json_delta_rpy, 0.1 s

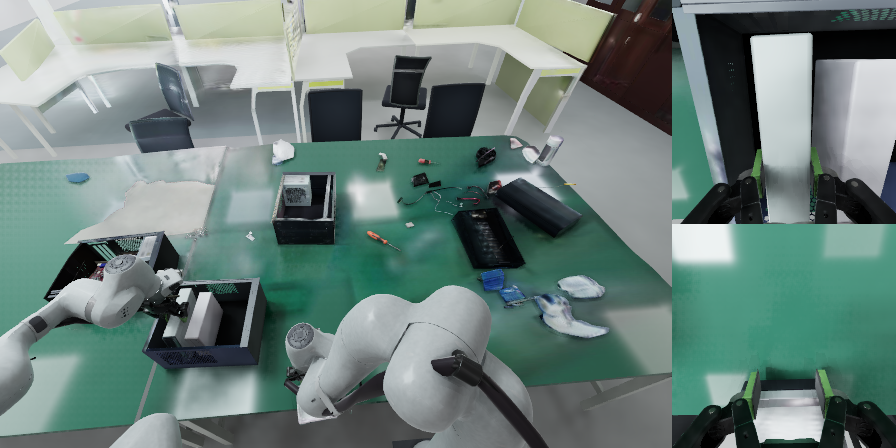R 263 25 28, 0 0 -100, 3 -100 0, 60. L 457 474 147, 5 0 -100, -3 -100 0, 45. Camera -45 -58 1095, 69 -3 -73, -7 -100 -2

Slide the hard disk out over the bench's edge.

{"left": {"position": {"x": 0.0, "y": -0.1, "z": 0.4}, "grip": 0.05}}
